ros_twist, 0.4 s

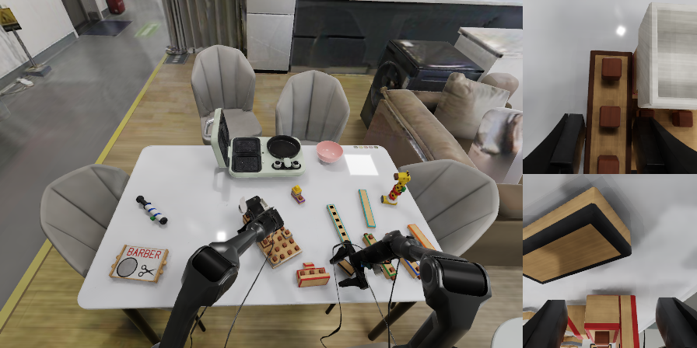R 268 -209 34, -4 61 -79, -100 -9 -1, 59. L 445 73 51, 46 24 -86, 49 -87 2, 31. Camera -74 79 875, 69 -4 -73, -3 -100 2

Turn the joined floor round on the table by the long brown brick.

right_twist: {linear: {x: 0.000, y: 0.000, z: 0.000}, angular: {x: 0.00, y: 0.00, z: 0.00}}
right_gripper: {position: 0.059}
left_twist: {linear: {x: 0.026, y: 0.020, z: -0.001}, angular: {x: 0.01, y: 0.01, z: -0.54}}
left_gripper: {position: 0.017}
